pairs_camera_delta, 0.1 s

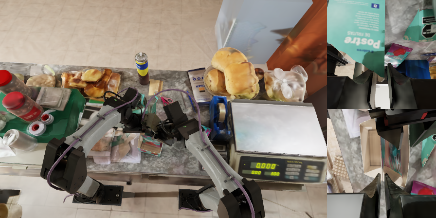R -16 131 785, -62 24 75, 27 -83 49, 6. L -66 96 824, 32 45 83, 13 -89 43, 17. Camera 894, 1 -43 -90

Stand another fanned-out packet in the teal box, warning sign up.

R: position x=+2 y=+0 z=+2 rotation rx=-0.6 ry=+0.5 rz=-0.1 grip=-6 | L: position x=+0 y=+0 z=+0 rotation rx=+0.0 ry=-0.1 rz=-0.1 grip=-1
